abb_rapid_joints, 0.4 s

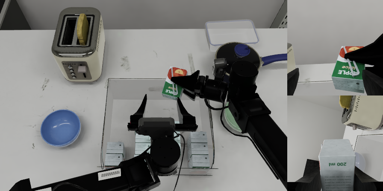R joints 13 95 73 6 -60 62, 395 -76 247, 33 94 -9, 24 -18 -95, 35. L joints -67 96 72 28 -67 6, 321 -35 272, 100 -2 0, -2 -100 -1, 82. Camera -24 6 898, 50 1 -87, 0 -100 -1
T_ROB_R: MoveAbsJ [13.3,95.3,73.2,6.3,-59.9,61.7], vmax, fine, tool0;
T_ROB_R: g_MoveTo 35.1;
T_ROB_L: MoveAbsJ [-67.5,95.9,72.5,28.1,-67.3,5.6], vmax, fine, tool0;
T_ROB_L: g_MoveTo 82.1;

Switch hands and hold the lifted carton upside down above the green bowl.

T_ROB_R: MoveAbsJ [15.3,100.7,78.7,7.7,-66.8,81.0], vmax, fine, tool0;
T_ROB_R: g_MoveTo 24.5;
T_ROB_L: g_MoveTo 82.5;
